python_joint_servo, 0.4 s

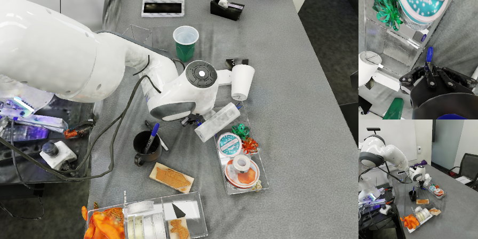R joints -58 51 40 -117 -44 152 -111, 564 -110 15, 7 15 -99, -85 -51 -14, 13. Camera 464 -479 752, 4 45 -89, 100 -8 1
arm.servo_j([-1.006, 0.886, 0.697, -2.051, -0.765, 2.650, -1.944])
arm.gripper.move(0.013)

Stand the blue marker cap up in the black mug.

arm.servo_j([-1.068, 0.826, 0.765, -2.094, -0.738, 2.613, -1.956])
arm.gripper.move(0.000)
